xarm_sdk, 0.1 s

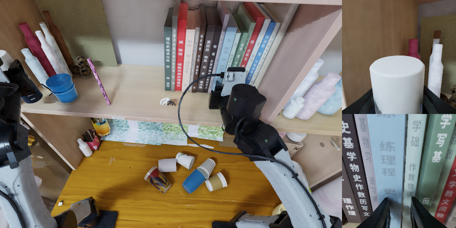R 332 -166 527, 100 6 -5, 7 -100 4, 26. L 226 429 622, 86 46 20, 47 -88 0, 41. Camera -130 -31 868, 67 5 -74, 8 -100 1
right.set_servo_cartesian([331.9, -166.5, 527.3, 142.4, -86.3, 41.3])
right.set_gripper_position(222)
left.set_servo_cartesian([226.1, 429.4, 621.6, 0.9, -78.7, -152.7])
left.set_gripper_position(358)

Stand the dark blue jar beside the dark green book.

right.set_servo_cartesian([334.1, -171.8, 538.8, 124.2, -89.2, 58.3])
left.set_servo_cartesian([226.3, 429.0, 621.6, 0.9, -78.7, -152.8])
left.set_gripper_position(0)
